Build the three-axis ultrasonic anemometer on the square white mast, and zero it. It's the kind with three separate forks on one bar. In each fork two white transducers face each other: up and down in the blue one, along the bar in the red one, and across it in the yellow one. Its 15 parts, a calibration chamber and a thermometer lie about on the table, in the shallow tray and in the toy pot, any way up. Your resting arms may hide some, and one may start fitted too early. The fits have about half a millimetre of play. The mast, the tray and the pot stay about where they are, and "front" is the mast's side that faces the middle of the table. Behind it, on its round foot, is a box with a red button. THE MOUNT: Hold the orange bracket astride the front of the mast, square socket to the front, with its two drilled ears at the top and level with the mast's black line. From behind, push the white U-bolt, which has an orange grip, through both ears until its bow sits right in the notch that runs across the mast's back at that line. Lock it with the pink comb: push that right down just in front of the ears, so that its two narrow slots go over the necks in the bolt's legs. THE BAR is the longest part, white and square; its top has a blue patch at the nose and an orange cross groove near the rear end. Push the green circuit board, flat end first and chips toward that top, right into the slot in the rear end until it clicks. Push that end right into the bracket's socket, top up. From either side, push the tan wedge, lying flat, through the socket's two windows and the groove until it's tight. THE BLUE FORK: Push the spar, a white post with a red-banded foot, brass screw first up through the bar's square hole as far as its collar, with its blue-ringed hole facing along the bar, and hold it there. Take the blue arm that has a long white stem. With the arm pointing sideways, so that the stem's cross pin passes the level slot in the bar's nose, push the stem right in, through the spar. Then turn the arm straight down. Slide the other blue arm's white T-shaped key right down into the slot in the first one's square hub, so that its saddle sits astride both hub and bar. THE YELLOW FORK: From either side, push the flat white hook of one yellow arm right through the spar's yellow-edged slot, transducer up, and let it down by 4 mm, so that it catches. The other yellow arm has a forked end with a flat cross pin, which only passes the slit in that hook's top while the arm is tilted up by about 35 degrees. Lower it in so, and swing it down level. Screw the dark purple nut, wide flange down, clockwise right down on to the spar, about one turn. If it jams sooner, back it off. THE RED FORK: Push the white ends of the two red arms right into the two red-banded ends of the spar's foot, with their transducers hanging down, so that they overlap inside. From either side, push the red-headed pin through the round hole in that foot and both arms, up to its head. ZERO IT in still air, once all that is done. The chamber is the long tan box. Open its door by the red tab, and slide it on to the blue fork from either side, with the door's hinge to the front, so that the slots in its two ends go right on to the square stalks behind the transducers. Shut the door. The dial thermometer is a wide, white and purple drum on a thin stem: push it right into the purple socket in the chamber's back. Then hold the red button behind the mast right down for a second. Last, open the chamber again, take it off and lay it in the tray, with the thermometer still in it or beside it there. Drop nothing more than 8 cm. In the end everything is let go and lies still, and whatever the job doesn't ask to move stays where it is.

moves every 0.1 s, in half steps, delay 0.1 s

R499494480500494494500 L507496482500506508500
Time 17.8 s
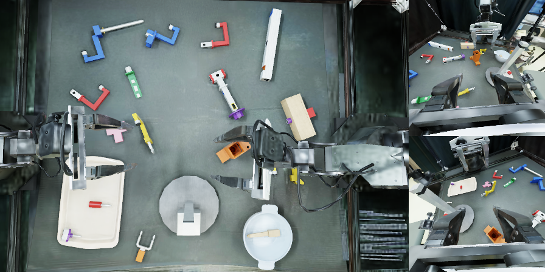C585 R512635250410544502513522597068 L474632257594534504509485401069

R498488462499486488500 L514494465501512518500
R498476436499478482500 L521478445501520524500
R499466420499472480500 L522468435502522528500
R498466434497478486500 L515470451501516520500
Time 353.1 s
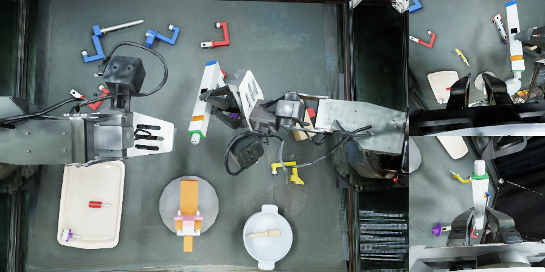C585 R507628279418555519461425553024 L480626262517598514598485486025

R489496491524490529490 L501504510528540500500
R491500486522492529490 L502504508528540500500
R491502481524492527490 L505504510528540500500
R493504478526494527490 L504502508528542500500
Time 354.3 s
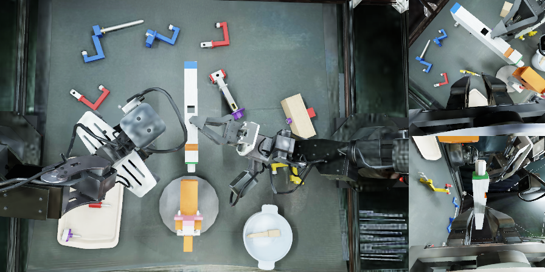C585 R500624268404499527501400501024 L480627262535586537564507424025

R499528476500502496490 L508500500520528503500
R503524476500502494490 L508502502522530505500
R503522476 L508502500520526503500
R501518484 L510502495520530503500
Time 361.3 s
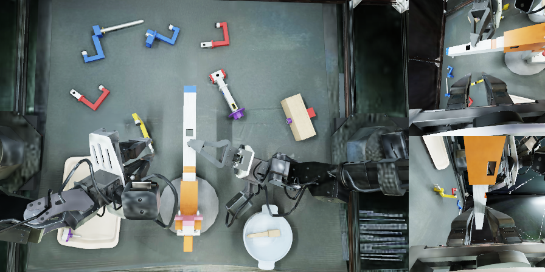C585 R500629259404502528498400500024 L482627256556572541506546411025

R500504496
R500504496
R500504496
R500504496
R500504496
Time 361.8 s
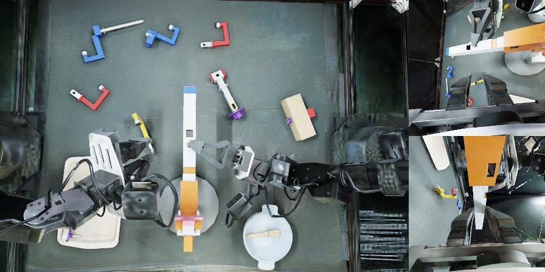C585 R500629258404502528498400500024 L482627256556572541506546411025

R500504498
R500502498
R500504498
R500506496
R500504496
R500504498
R500504498
R500506498
R502502494500500502490
R504500492498504506490
R503502488500504504490
R501500488
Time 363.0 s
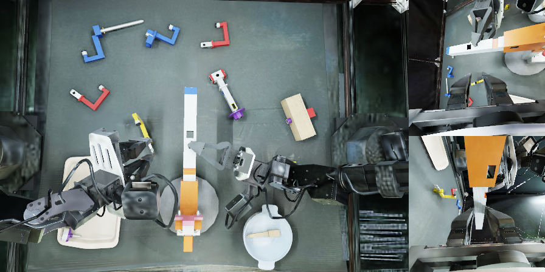C585 R500629257404500529500400500024 L482627256556573541506546411025

R499500490502498500490
R497500490504496500490
R497500490502496500490
R497502490498496500490
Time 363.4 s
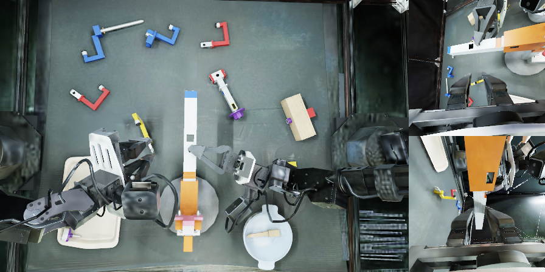C585 R500629256404499529501400499024 L482627256556573541506546411025

R497504490
R499504488494498500490
R501506488494502500490
R501504486496504500490
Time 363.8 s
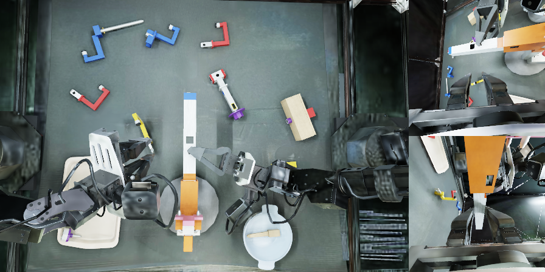C585 R500629255404499528501400500024 L482627256556573541506546411025

R503502488
R501500490504504500490
R499500490506500500490
R497498486
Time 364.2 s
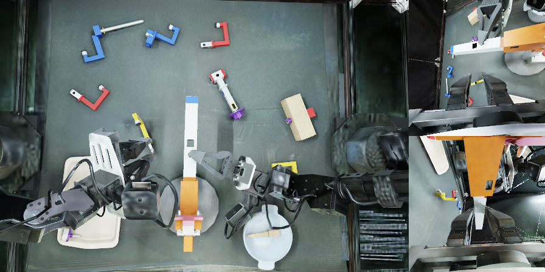C585 R500629253405499530501400500024 L482627256556573541506546411025

R497500488502496500490
R497502488500494500490
R497502488498494500490
R499506490494496498490
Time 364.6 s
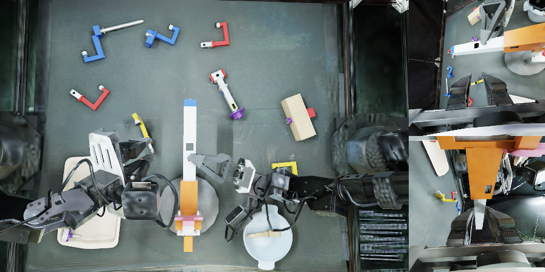C585 R500628251404499528501400499024 L482627256556573541506546411025

R501506490494500498490
R501504488494502500490
R503502484498504500490
R503500488500506500490
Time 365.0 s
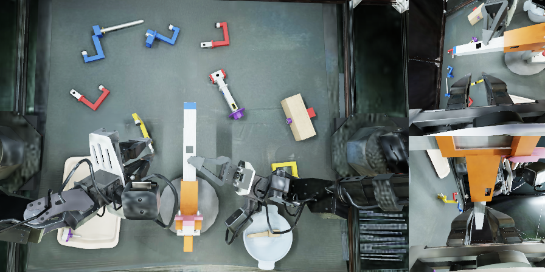C585 R500629250404500529501400501024 L482627256556573541506546411025

R501500490504502500490
R500500492
R498500492504496500490
R497500488504492500490
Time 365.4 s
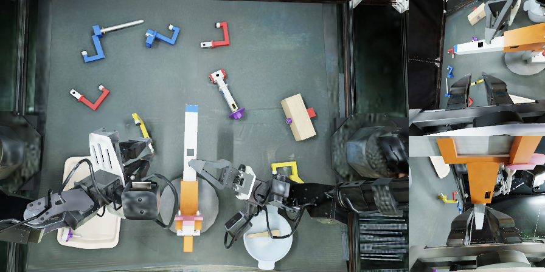C585 R500629249405499530501400500024 L482627256556573541506546411025

R497500484502490500490
R497502484500490500490
R499504484496492500490
R501504484496494500490
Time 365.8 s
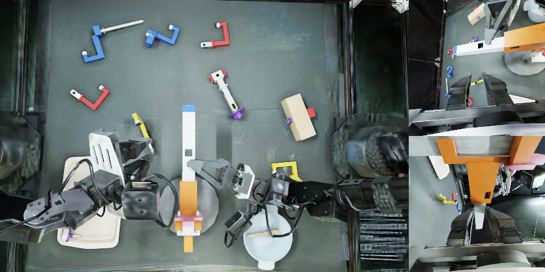C585 R499628249404499528501400499024 L482627256556573541506546411025

R503504482
R503502482502496500490
R503502482
R503502484
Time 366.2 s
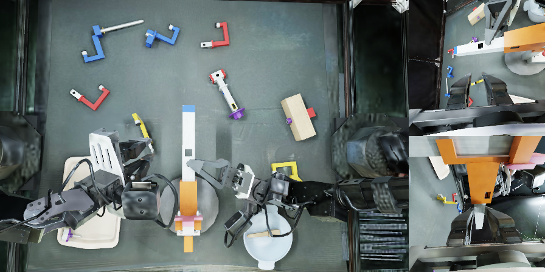C585 R499628249404499529501400500024 L482627256556573541506546411025

R501502484
R501502484
R501502484
R501502484
R501504484
R501502484
R501502484
R501502484
R501502484
R501502484
R501502484
R501504484
R501502490500498498490
R502500496500500500490
R500500496
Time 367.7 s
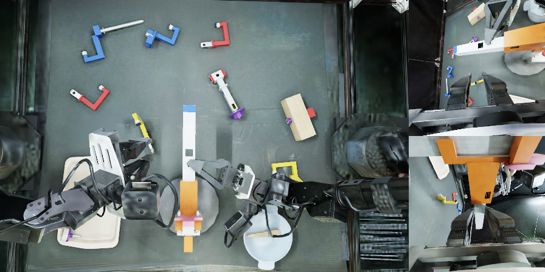C585 R499628249404498529502400500024 L482627256556573541506546411025

R500498496500498500519
R500500496500498500519
R500500496500498500516
R502500502
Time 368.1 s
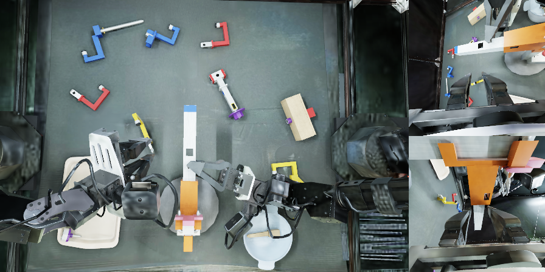C585 R499628248404498528502400499040 L482627256556573541506546411025

hold
R500500504
R502502504
R502500504
R500502504
R502500506
R502500504
R502502504
R500502504
R500500506
R500500504
R502500504
R502500504
R502500504
R500500504
R500500504
R500502506
R520502499
R540500494
R555492481496496500487
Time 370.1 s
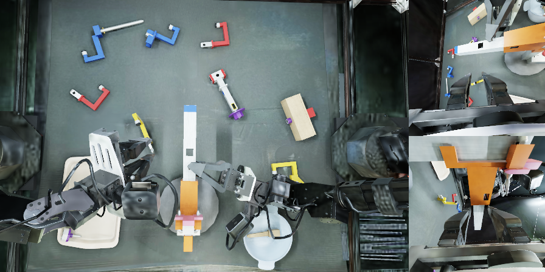C585 R501628247404498528502400499041 L482627256556573541506546411025

R563484474492492500487
R552474469482484501492
R538470460474476502500
R527476456468472498500
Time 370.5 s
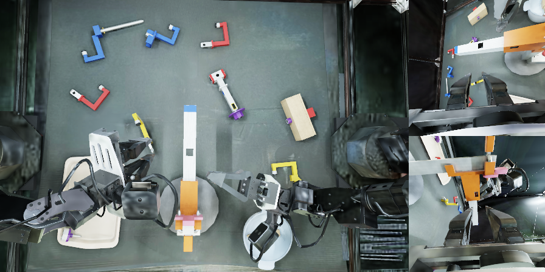C585 R509624242402498521503400507029 L482627256556573541506546411025

R521482455466472494500
R517492453465474488500
R515500451467476484500
R517508447467476482500
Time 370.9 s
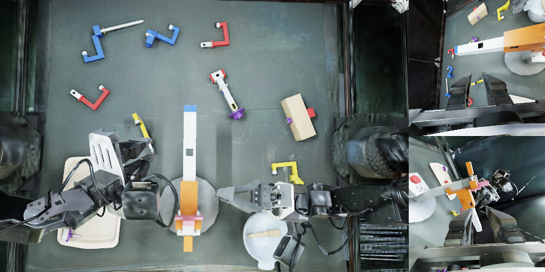C585 R512619233400503504498404528029 L482627256556573541506546411025

R517510447467476480500
R517514447467478478500
R517514449467480476500
R519516447468482474500
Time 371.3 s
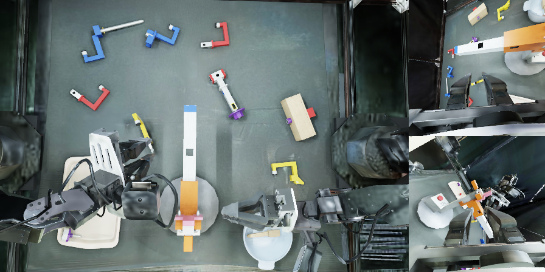C585 R515620224402514489482413546029 L482627256556573541506546411025

R519514447468482474500
R521516449470484472500
R523516449472486470500
R525520450472488466500
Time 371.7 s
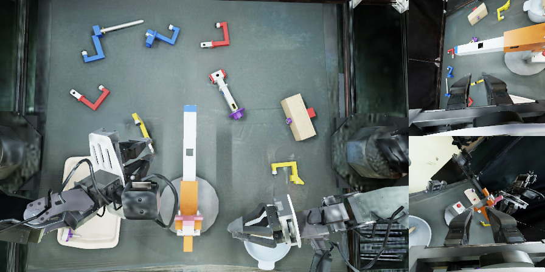C585 R520622215407526475464428559029 L482627256556573541506546411025

R527522452474488463500
R530524458476492461500
R532526462478494461500
R534526462478496459500
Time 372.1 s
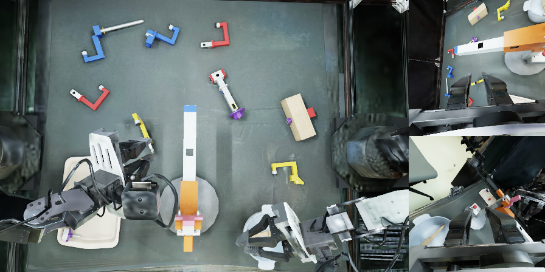C585 R525626207416540463446448566029 L482627256556573541506546411025

R534526464478498459500
R536526466479500457500
R538526468481502457500
R540524470485502457500
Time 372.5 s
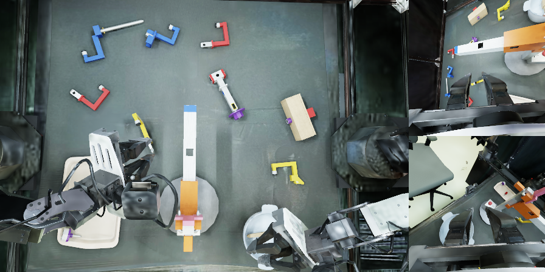C585 R532630201429554456435473571029 L482627256556573541506546411025

R540524470491502456500
R543522475494502458500
R543526479493504456500
R541528484495508456500
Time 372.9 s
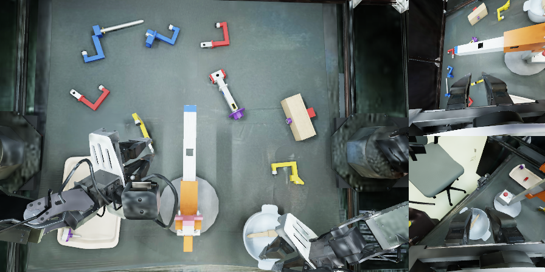C585 R540634197444568453433496574029 L482627256556573541506546411025

R541528486497510454500
R541526490501512456500
R540526496503514456500
R538526500508516457500
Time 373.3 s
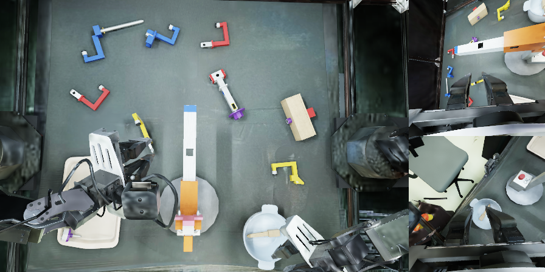C585 R547638195460580455440515579029 L482627256556573541506546411025

R536526502510516459500
R532526506512518461500
R531526508514520463500
R525528513516524465500
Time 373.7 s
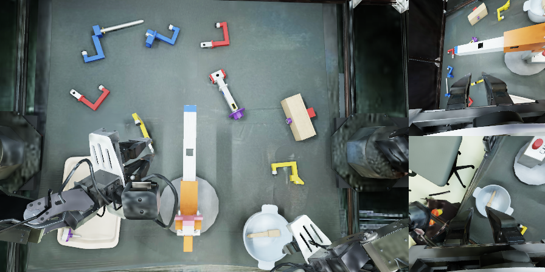C585 R554642196476590463455524586029 L482627256556573541506546411025

R523528515518524467500
R515530517522524471500
R511532519526524472500
R497534518527524478500
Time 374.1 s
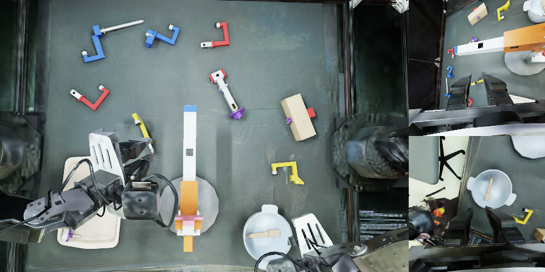C585 R558646198489596476475521595029 L482627256556573541506546411025

R491534517523520485500
R487532515521516489500
R491522511514510493500
R488516505508504498500
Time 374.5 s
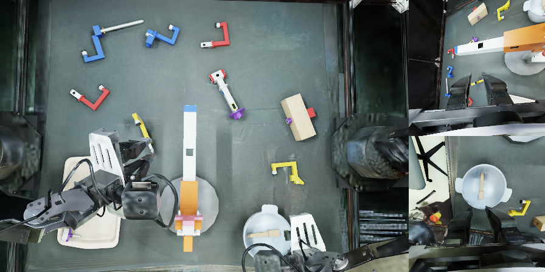C585 R557652201495599489489510599029 L482627256556573541506546411025

R488514503506502500500
R486516503506502500500
R486516503506502500500
R486516503506500500500
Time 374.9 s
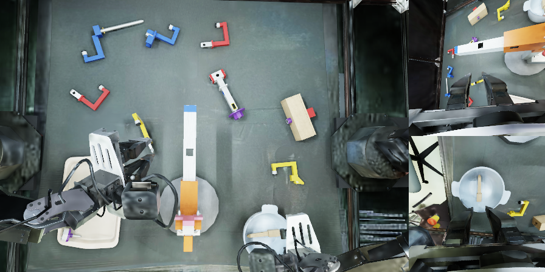C585 R555654202495600493491507599029 L482627256556573541506546411025

R486516503506500500500
R490510501
R494506500
R496502500
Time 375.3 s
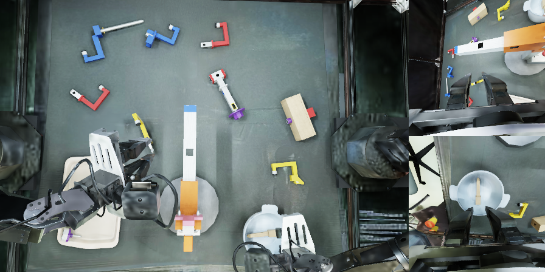C585 R553656202495600496491504600029 L482627256556573541506546411025

hold
hold
hold
R498504502
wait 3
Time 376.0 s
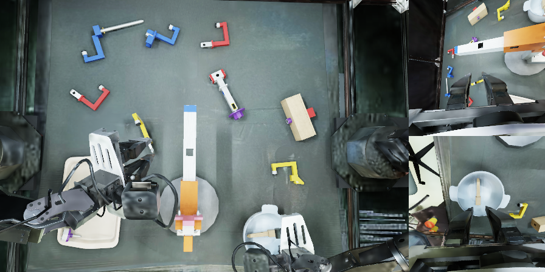C585 R553656202495600496491504600029 L482627256556573541506546411025

hold
R500514500
R500526498
R500534498
R504540500500500496500
R506540502
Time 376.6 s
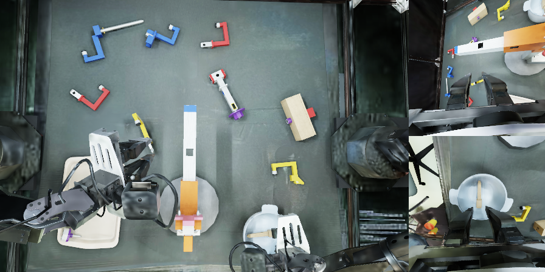C585 R552659201495600495491504599029 L482627256556573541506546411025

R508536502
R508530504
R508526506
R508524506
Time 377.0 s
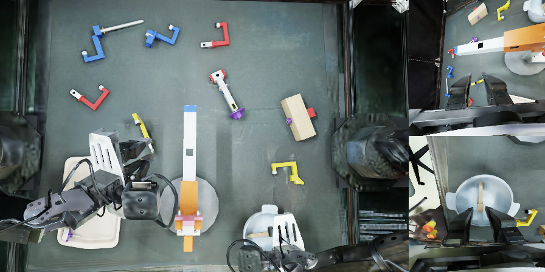C585 R552664201496600495491504600029 L482627256556573541506546411025

R506520506
R506518506
R508520506
R506518506
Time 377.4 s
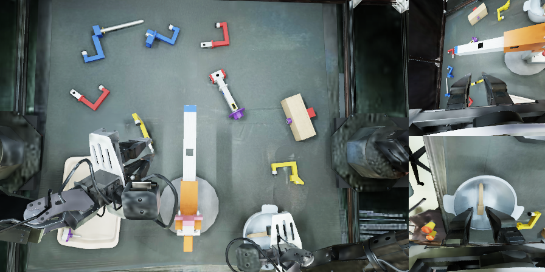C585 R552667200496600495491504600029 L482627256556573541506546411025

R508514506
R508508506
R508506506
R510506505
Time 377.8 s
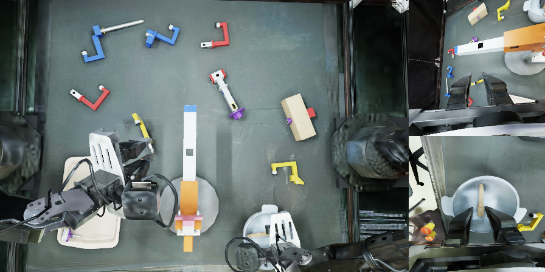C585 R552668200496600495491504600029 L482627256556573541506546411025

R508506506
R506504506
R508504506
R508504506
R508504506
R508506506
R508504506
R508506506
R508504506
R508504504
R508504506
R508504506
R506504506
R506504506500500498471
R508504506500500498471
R506504506500500498484
R508506506500500498485
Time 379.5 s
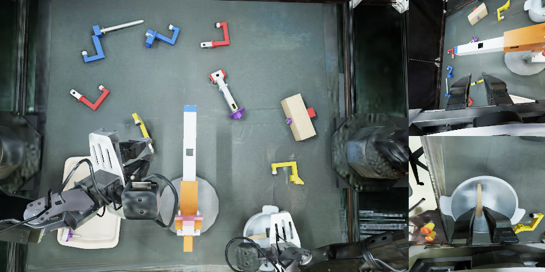C585 R552669200496600495491505599016 L482627256556573541506546411025

R508504506500500498485
R506504506
R508504506
R506504506
R508504506
R508504508
R510506507
R508504508
R508504506
R508504506
R508504506
R508504506
R508504508
R508504506
R506486506 L491492486494500496500
R506468506 L481486475488500495500
R498446508 L466474460477502491500
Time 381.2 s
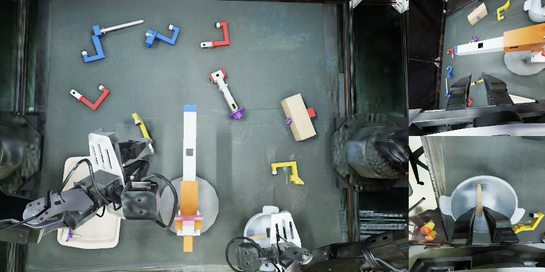C585 R553668201497600495491505599016 L482627256556573540506544411025

R486430507 L455468447471504490500
R473418510 L451468443467504490500
R467416516 L451472445469504492500
R467424516500504502490 L457478452474504494500
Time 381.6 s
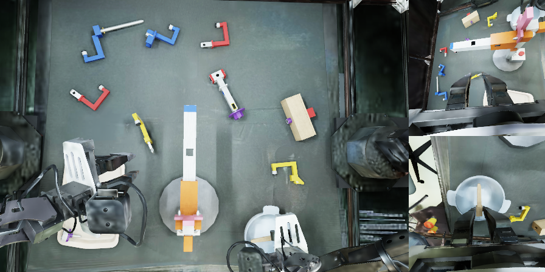C585 R551657202498600496490504599016 L475621248561575527507529405025

R467426520 L461480458476504493500
R465422520 L462484460476504495500
R463420524500504502490 L464486462476504495500
R462420528 L468488466480506497500
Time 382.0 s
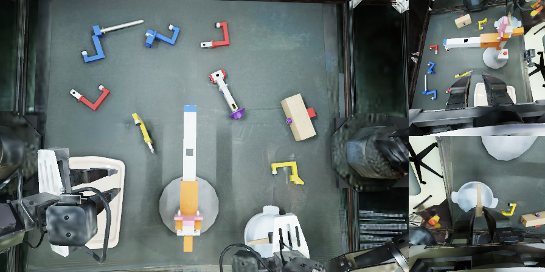C585 R547645205498600496492503600016 L468617241564575515506515401025

R460420530 L472490472484504497500
R462424532500504502490 L477492475486504499500
R458426539500506502490 L485500483490504501500
R459430544502506502490 L491504490
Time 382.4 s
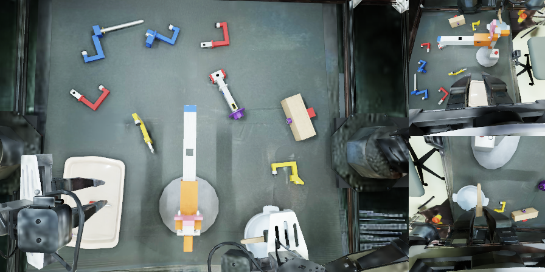C585 R541633210498600497493503600016 L464614237566575506504505400025

R459436548502506502490 L496504496
R457454559502506502490 L498504498
R454470567502506500490 L498506498
R458480567502508500490 L498506498
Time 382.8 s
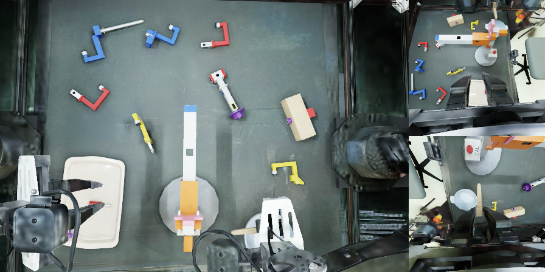C585 R534624218498600498496502600016 L464614236566575505503503400025

R464494566504508500490 L498506498
R471504558502506500490 L500504498
R475510550 L500506498
R482506535500504502490 L500504498
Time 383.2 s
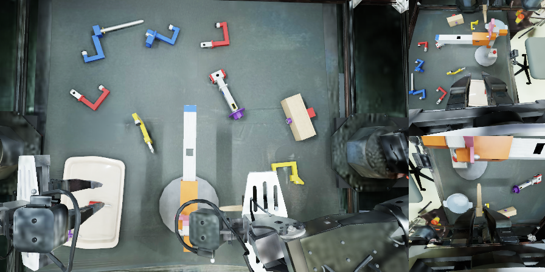C585 R529623228499600500499500600016 L463614236566575505503503400025

R484506527 L500504498
R483508523502502502490 L498504498
R485508523 L498504498
R487506521 L500506498
